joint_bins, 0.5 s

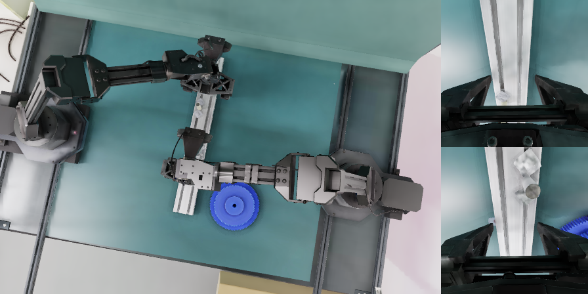R joints 6 34 -7 2 63 95, -51 14 32, -1 0 -100, -1 -100 0, 73. L joints 25 37 -14 0 66 -64, 209 8 41, 0 -1 -100, -1 -100 1, 73. Camera -68 -87 1115, 10 2 -99, 18 -98 0

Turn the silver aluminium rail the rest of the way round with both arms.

128 133 129 128 122 129 115 129 132 130 127 122 129 115
